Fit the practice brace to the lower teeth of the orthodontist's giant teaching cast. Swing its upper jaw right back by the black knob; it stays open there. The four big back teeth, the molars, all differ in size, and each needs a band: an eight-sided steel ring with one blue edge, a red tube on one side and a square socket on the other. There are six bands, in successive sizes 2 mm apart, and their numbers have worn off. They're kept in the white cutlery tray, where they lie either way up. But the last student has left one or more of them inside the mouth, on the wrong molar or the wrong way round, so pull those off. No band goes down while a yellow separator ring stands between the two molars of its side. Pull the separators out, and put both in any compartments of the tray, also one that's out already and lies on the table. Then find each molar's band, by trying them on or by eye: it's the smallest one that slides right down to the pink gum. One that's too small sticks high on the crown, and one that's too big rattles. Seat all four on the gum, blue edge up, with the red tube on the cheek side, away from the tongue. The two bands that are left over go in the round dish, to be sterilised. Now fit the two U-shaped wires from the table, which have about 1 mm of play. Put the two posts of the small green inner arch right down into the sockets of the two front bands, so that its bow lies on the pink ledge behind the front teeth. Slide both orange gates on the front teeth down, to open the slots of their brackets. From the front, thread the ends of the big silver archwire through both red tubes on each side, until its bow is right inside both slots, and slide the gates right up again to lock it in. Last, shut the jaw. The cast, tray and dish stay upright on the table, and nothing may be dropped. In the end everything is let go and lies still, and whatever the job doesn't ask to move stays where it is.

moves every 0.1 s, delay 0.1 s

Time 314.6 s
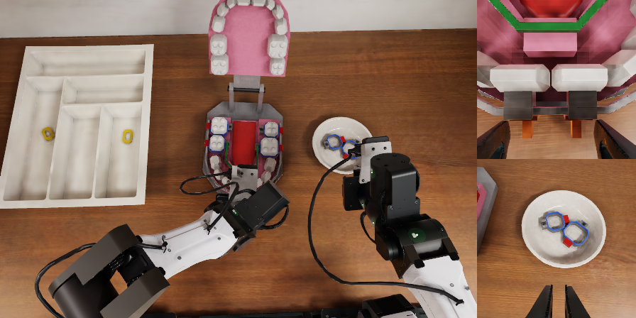C569 R561685317501573568599489509010 L505720307502587550600500496043

L500500500500500500489
L500500500500500500494
L500500500500500500494
L500500500500500500494
L502496500500500499504
L504492500
L505486501501500498500
L506480503502500498500
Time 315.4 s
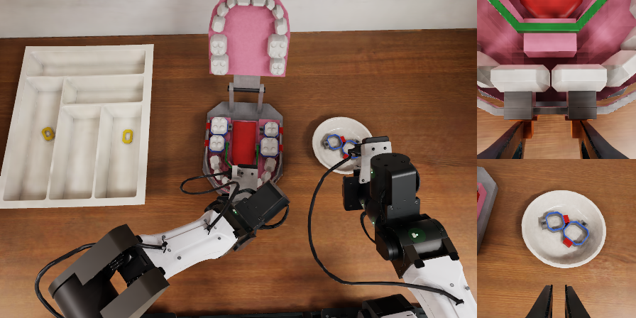C569 R561685317501573568599489509010 L505720307501587550600501496038

L507478504503500497500
L507475505504500496500
L507477505504500496500
L507479505504500496500
L505484504504500497500
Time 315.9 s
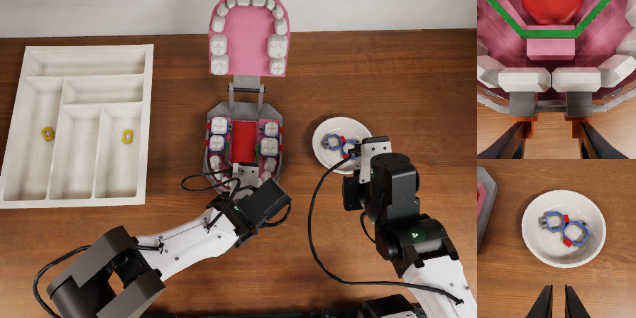C569 R561685317501573568599489509010 L505718307500587549600502496038

L503488502503500498500
L501491501502500499500
L499494499
L499494499
L499494499
L499494499
L499494499
L499494499
L499494499
L499494499
L499495499
L499497499
L499498499
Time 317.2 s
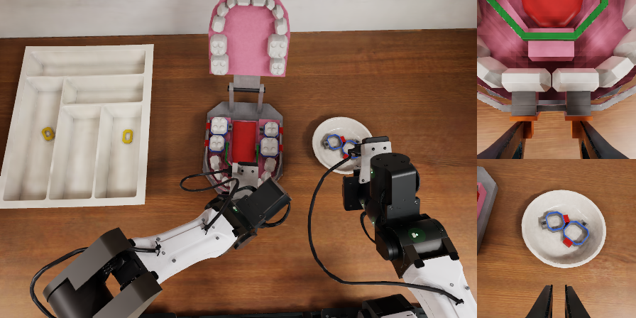C569 R561685317501573568599489509010 L505717307501587550600501496038

L499498499
L499498499
L499498499
L499498500
L499498500
L499498500
L499498500
L499498500
L499498500500500501540
L499498500500500501540
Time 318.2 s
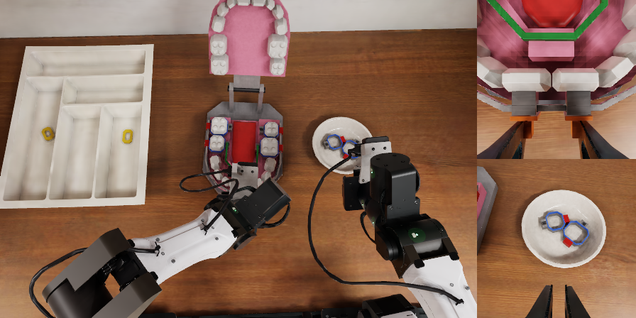C569 R561685317501573568599489509010 L504715307501586551600501496057

L500503500498500500524
L501511497495500501505
L501512497495500501500
L502511498496501500500
L503507499497501499500
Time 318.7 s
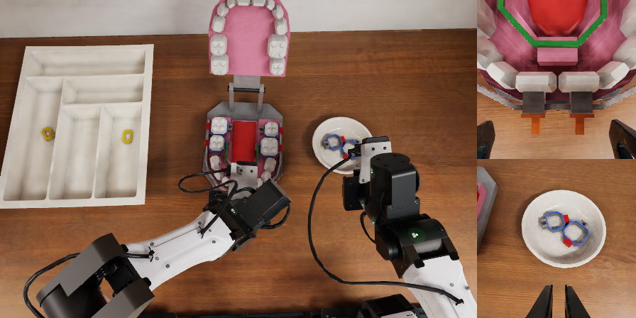C569 R561686317501573568599489509010 L504715307500586552600503496081

L503503500
R496496504501499500540 L502494500
R492493508503499499540 L501485500499499499500
R482483521506497498534 L500464500
R473471533510495498516 L503443502502500498500
